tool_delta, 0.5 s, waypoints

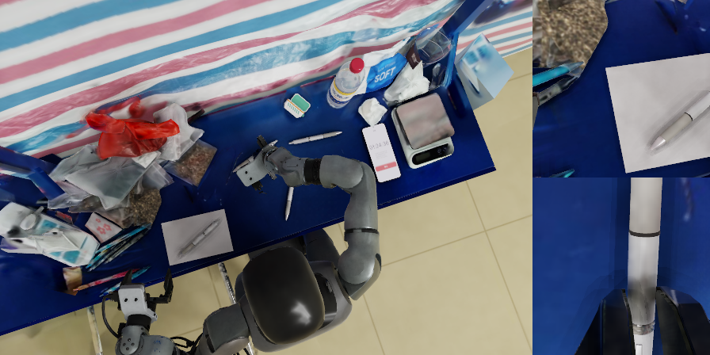R -21 1157 191, -34 91 22, -52 -38 76, 11. L -261 998 -104, 2 58 81, 100 -6 1, 82. Camera 1182, 0 99 11, 100 0 0

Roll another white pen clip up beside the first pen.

R509482481528513465497 L500500500500500500500
